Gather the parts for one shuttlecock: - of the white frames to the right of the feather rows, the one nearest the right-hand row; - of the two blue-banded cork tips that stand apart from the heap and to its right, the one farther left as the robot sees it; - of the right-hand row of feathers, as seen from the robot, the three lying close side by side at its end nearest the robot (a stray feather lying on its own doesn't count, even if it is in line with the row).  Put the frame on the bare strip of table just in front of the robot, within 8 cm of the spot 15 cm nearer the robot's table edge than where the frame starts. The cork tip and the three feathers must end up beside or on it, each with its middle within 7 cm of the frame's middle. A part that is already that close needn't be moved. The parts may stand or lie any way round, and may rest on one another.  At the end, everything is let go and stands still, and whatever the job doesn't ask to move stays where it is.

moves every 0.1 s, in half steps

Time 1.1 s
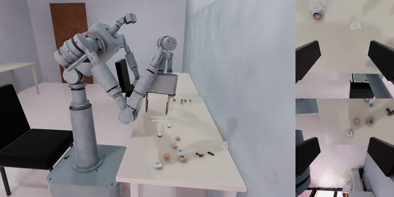C520 R511589451494600500599506487088e478586435 L546626656498600501492501400087e483604666

R507504507e500500502
R519516526500496500500e503502510
R537530553500492500500e508504517
R550544581500490502500e513504527
R555560607498488502500e515504535
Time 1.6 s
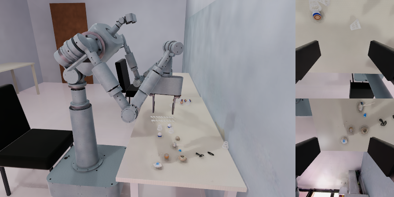C520 R521596465496600500600504491088e480586439 L546626656498600501492501400087e483604666

R553574629500488500500e516504539
R545588650500486500500e516506545
R530596662500486500500e517504551
R512604666500488500500e515504555
R494608663498488500500e515504555
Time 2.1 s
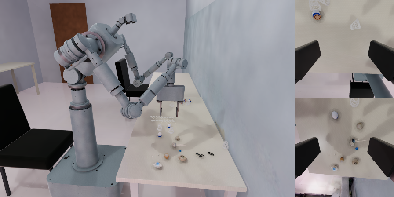C520 R532621506498600500600502501088e484587450 L546626656497600501492501400087e483604666

R479606655498486500500e513502555
R469598636500488498500e509502549
R463588612500492498500e506502544
R463576590500492498500e504502538
R468556565500492498500e503502530
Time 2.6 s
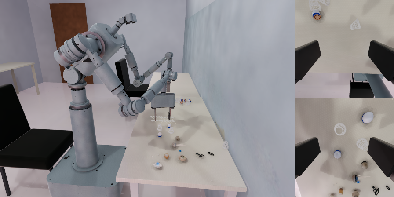C520 R525643537501600501600499509088e487587462 L546626656497600501492501400087e483604666

R480534538e502500520
R489514513e501500508
R494504503
R496502500
R496502498
R496502498
hold
R496512500500500500495
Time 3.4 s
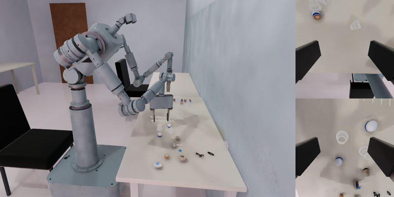C520 R523647541501600501600499510087e487587463 L546626656497600501492501400087e483604666

R496522500500500500495
R496526498500500500491
R494526499500500500491
R494526497498500502491
R496526496498500502491
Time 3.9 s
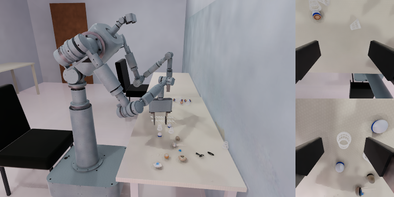C520 R522653541500600501600500509072e485589463 L546626656497600501492501400087e483604666

R498516498500500500491
R498514500500498500491
R498518500500498500491
R498516498500500500491
R498514498500500500491
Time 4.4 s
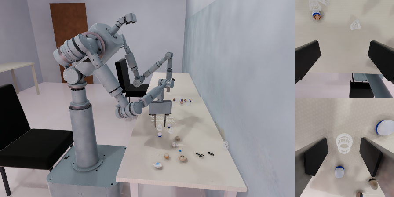C520 R522657541501600501600499510056e484591463 L546626656497600501492501400087e483604666

R500516498500500500491
R500514500500500500493
R500512498
R500506498500500500491
R498502500500500500495
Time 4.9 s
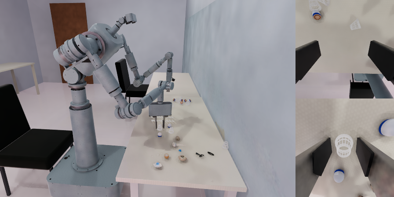C520 R522660541501600501600499510044e483591463 L546626656497600501492501400087e483604666

R498500500500500500491
R500500500500500500495
R500500500500500500491
R500500498500500500491
R500500500500500500491
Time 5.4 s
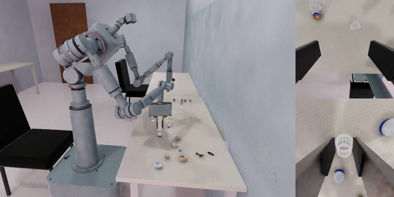C520 R522660540501600501600499510030e483591463 L546626656497600501492501400087e483604666

R500500500500500500491
R500500500500500500491
R500502500500500500495
R500500500500500500495
R500488500500500500495
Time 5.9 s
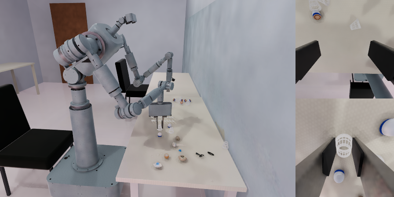C520 R522660540501600501600499510028e483591463 L546626656497600501492501400087e483604666

R500478500500500500505
R500474500
R500474502
R502486502
R502496500
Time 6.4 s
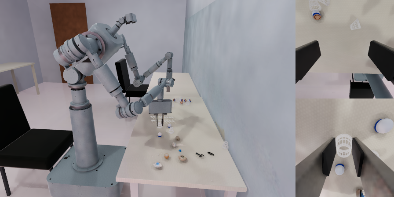C520 R522655540501600500599499510028e483591464 L546626656497600501492501400087e483604666

hold
hold
R444506528498486500500e482518518
R343510574498464500500e445552550
R320502586502460502500e431558557
R404498548504480502500e463530530
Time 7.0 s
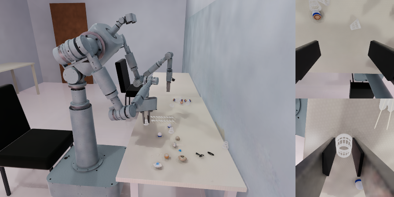C520 R496655552500600500595500530028e475598471 L546626656497600501492501400087e483604666

R479500512
hold
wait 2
R500506500
R502512498
R504516498
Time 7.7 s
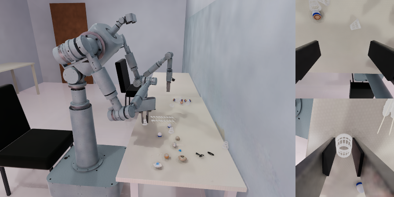C520 R495657553501600501595499530028e474599471 L546626656497600501492501400087e483604666

R504516498
R502514498
R500510498
R500506500500500500514
R500502500500500500514
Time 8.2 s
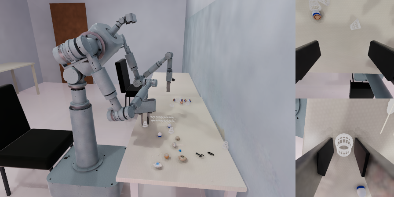C520 R496659553501600501595499530040e474599470 L546626656497600501492501400087e483604666

R500500500500500500505
hold
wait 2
R500490500
R500480500
R500474500
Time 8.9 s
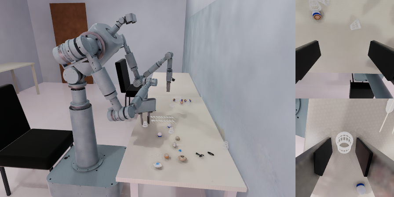C520 R496657552501600500595499530042e474599471 L546626656497600501492501400087e483604666

R500474502
R500476502
R502474500
R502474502
R500474502
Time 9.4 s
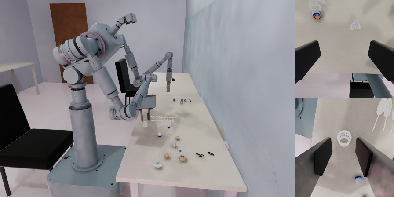C520 R496651552501600500595499530042e476597471 L546626656497600501492501400087e483604666

R500474502
R500476500e516486502
R500486500e514490501
R502496500
hold
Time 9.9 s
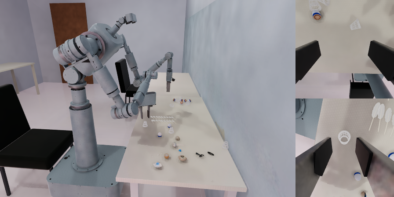C520 R496647553500600501595499530042e479595472 L546626656497600501492501400087e483604666

hold
R511504505500498500500e507494505
R536516519498494500500e518484516
R563528530498490500500e527474527
R580532536500490500500e533466533
R582532534500490500500e533464533
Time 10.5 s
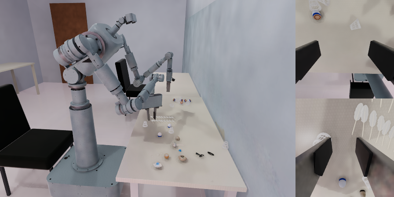C520 R509653559501600500593499538042e484590477 L546626656497600501492501400087e483604666

R573526527500492500500e529466531
R548516515500494500500e518478520
R519506504e507492507
hold
hold
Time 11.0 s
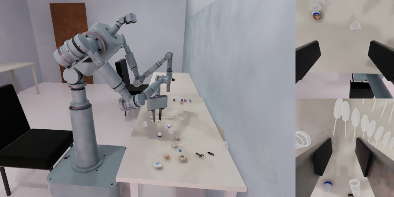C520 R518656562501600500591499541042e487586481 L546626656497600501492501400087e483604666

hold
hold
R498502504500500500468
R499504506500500500468
R499504506500500500484
R500504504
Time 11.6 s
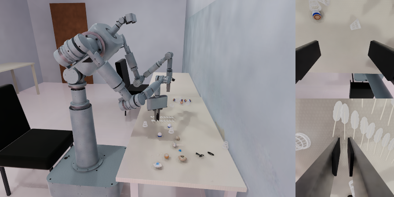C520 R517656563500600501591499541012e487586482 L546626656497600501492501400087e483604666

R498504504
R498502504
R500502504
R500502504
R498502502
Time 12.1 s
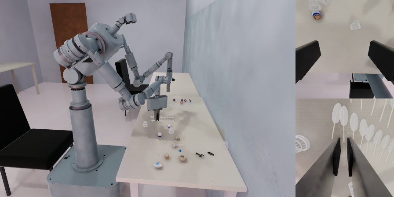C520 R517657564500600501591499541011e487586483 L546626656497600501492501400087e483604666

R498504502
R500506500
R500504500
R500504500
R500506500
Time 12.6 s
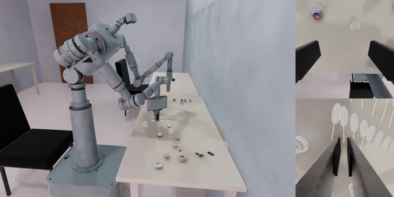C520 R517658564500600501591499541011e487586483 L546626656497600501492501400087e483604666

R500506500
hold
hold
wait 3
R500508496500506500500
R499514492500512500500
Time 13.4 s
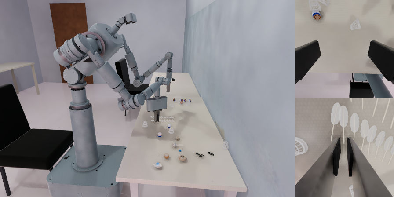C520 R517660564500600501592499538011e486587483 L546626656497600501492501400087e483604666

R499516492500514500500
R499516492500512500500
R500510496500508500500
R500508498
R502510500
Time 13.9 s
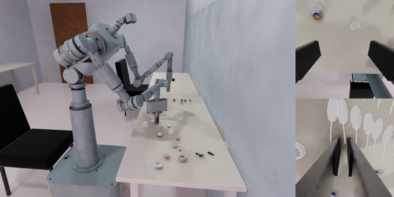C520 R517663563501600501595499532011e485589482 L546626656497600501492501400087e483604666

R500508500
hold
R500502498500500500495
R500502500500500500495
R500500500500500500495
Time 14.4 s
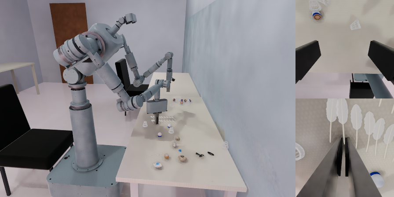C520 R517663563500600501595500531004e485589482 L546626656497600501492501400087e483604666

hold
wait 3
R500490500500500500507
R500478500
R502472500
R502472500
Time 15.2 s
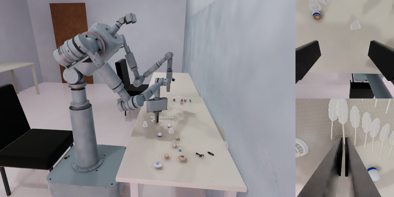C520 R517660562501600500595499532004e485588482 L546626656497600501492501400087e483604666

R500484500
R500494500
hold
hold
R491502487500488500500e493508487
R468508457500464500500e478528456
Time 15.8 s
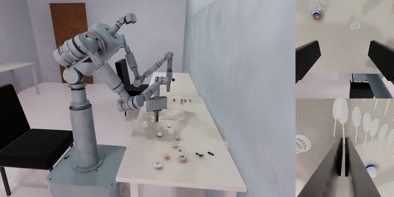C520 R516658560501600501592499539004e485589480 L546626656497600501492501400087e483604666

R451510432500448500500e463542433
R458508440500458500500e468534443
R482504476500484500500e486514477
R495500494
hold
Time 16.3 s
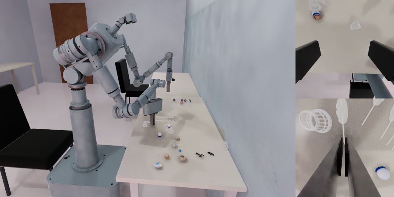C520 R509660551501600501581499559004e480595470 L546626656497600501492501400087e483604666

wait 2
R500508500
R500514500
R500514500
R498512500
R500508500
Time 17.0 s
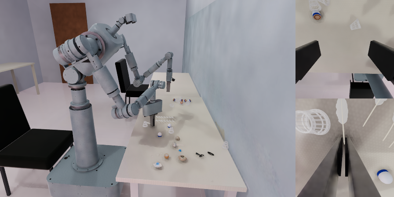C520 R509662551501600501581499559004e479595470 L546626656497600501492501400087e483604666

R500506500
R500506500
R500504498500500500514
R500502498500500500507
hold
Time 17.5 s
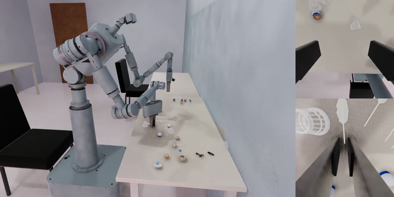C520 R509663551501600501581499559012e479595470 L546626656497600501492501400087e483604666

hold
hold
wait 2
R500490500
R500480500
R500478502
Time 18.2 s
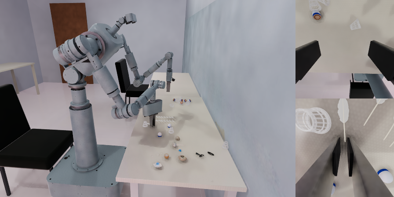C520 R509661551501600500581499559012e479595470 L546626656497600501492501400087e483604666

R500478502
R500486500
R500496500
hold
hold
R509500507500506500500e507494509
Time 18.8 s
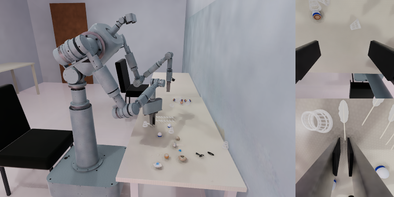C520 R509659551501600500581499559012e480594471 L546626656497600501492501400087e483604666

R529498525500522500500e521480528
R551494543500538500500e535464547
R559490552500546500500e540454556
R555488549500542500500e535456553
R535490533500528500500e522470536
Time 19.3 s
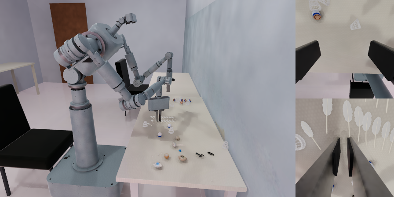C520 R521658561501600500595499530012e487586481 L546626656497600501492501400087e483604666

R513494513500510500500e510488515
R502498504
hold
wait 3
R500502500500496500500
R502504502500492500500
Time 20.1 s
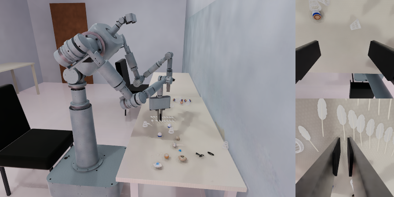C520 R522657563501600501596499527012e489584483 L546626656497600501492501400088e483604666

R502504502500492500500
R500504504500492500500
R500504504500492500500
R500504504500490500500
R500504502500492500500
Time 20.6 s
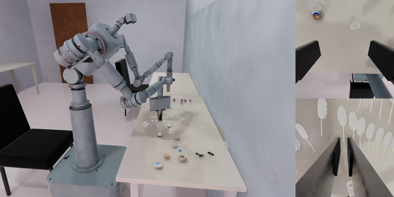C520 R523658564501600501594499534012e489584483 L546626656497600501492501400088e483604666

R500504500
R500504500
R500504500
R500506500
R500506500
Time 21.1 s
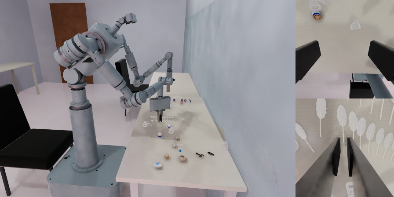C520 R523659564501600501594499535012e489584483 L546626656497600501492501400088e483604666

hold
hold
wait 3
R500506496
R499512494
R499514492
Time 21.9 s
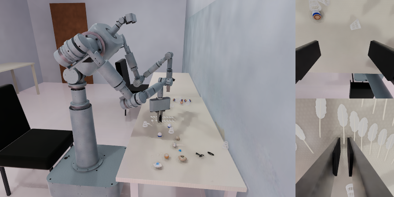C520 R523660564500600501594499535012e489584483 L546626656497600501492501400088e483604666

R499514492
R502508496
R500508498
R500510500
R500508500
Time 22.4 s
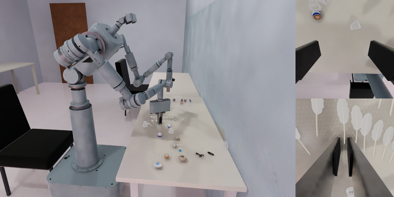C520 R523663562500600501594499535012e488585482 L546626656497600501492501400088e483604666

hold
R500502500500500500495
R500500500500500500495
R500500500500500500495
hold
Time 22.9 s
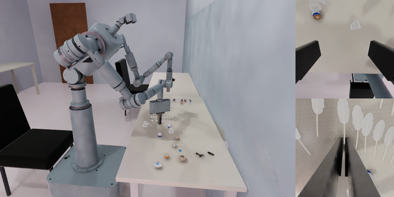C520 R522663562500600501594500535003e488585482 L546626656497600501492501400088e483604666

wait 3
R500490500500500500507
R500478500
R500472500
R500472500
R502486500
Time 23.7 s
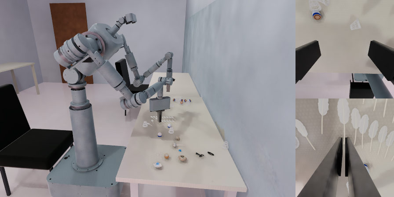C520 R523659562501600500593499536004e489584482 L546626656497600501492501400088e483604666

R502496500
hold
hold
R495502494500504500500e497504494
R484504476500514500500e489516475
R469508451500524500500e479530450
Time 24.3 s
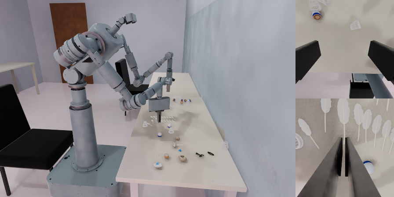C520 R520658559500600501596499528004e487586478 L546626656497600501492501400088e483604666

R455510432500534500500e467540431
R446510421500538500500e460544420
R442506417500538502500e456540418
R444502421500536502500e456534424
R453500436500528500500e464524439
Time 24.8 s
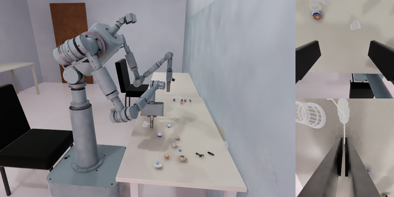C520 R507659539500600501600500495004e478595460 L546626656497600501492501400088e483604666

R470500459500518500500e476514462
R486500485500506500500e491506487
hold
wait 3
R500506500
R500512500
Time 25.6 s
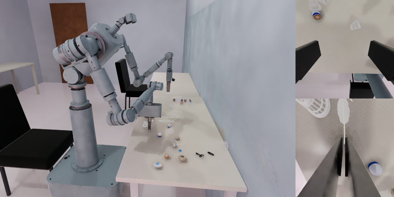C520 R504660536500600501599500489004e475597455 L546626656497600501492501400088e483604666

R500514500
R500514498
R500508498
R500506500e491508507
R500506500e489510507
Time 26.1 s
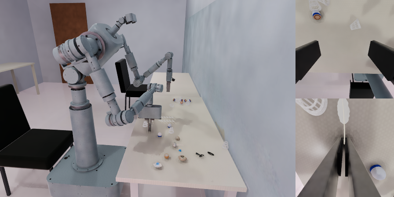C520 R504663536501600501599500490004e473598455 L546626656497600501492501400088e483604666

R498504500500500500514
R500502500500500500507
hold
hold
hold
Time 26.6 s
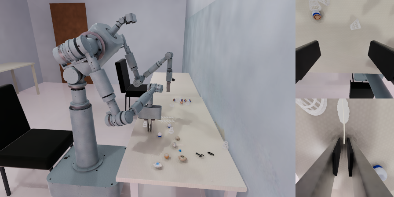C520 R504663536500600501599500490011e473599455 L546626656497600501492501400088e483604666

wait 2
R500490500
R500482500
R500478500
R500476500
R502488502
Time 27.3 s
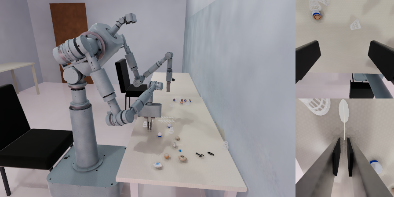C520 R504659535500600501599500490011e474598456 L546626656497600501492501400088e483604666

R502496502
hold
hold
R506500516500496500500e508498515
R517500555500486500500e523488552
R530498596500474500500e539476589
